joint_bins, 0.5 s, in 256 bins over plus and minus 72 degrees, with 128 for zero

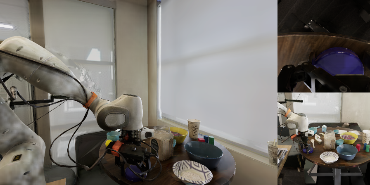R joints 5 -27 -19 -156 -11 130 -47, 366 -86 2, 1 0 -100, -69 72 -1, 88. Camera 154 -576 390, 44 90 -6, 90 -44 0

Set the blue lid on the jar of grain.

127 128 129 128 129 128 127 123
